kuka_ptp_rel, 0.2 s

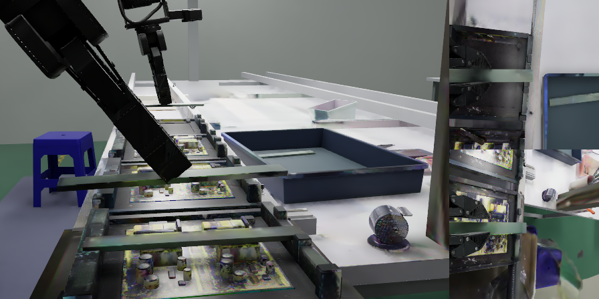R joints -6 -119 71 -154 -84 -20 -37, 260 -331 162, 60 4 -80, 6 -100 0, 24. L joints -58 99 -74 -124 130 47 45, 293 400 139, 20 1 -98, 7 -100 0, 24. Camera 237 -718 254, 17 96 -21, 98 -18 0

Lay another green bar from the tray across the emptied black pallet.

R: GRIP(0.0)
L: PTP_REL {A1 0.07, A2 0.80, A3 -0.30, A4 -0.50, A5 -0.56, A6 -0.17, A7 -0.73}
L: GRIP(0.0)
